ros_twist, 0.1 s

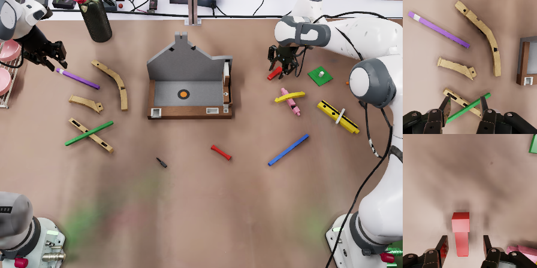R 663 -339 29, -16 15 -98, -76 -64 2, 52. L 517 458 261, 0 -25 -97, 2 -97 25, 44. Camera -188 0 1147, 45 -2 -89, -1 -100 1

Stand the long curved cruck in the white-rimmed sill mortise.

right_twist: {linear: {x: 0.000, y: 0.001, z: -0.021}, angular: {x: 0.00, y: 0.00, z: 0.00}}
right_gripper: {position: 0.051}
left_twist: {linear: {x: 0.000, y: 0.000, z: 0.000}, angular: {x: 0.00, y: 0.00, z: 0.00}}
left_gripper: {position: 0.044}
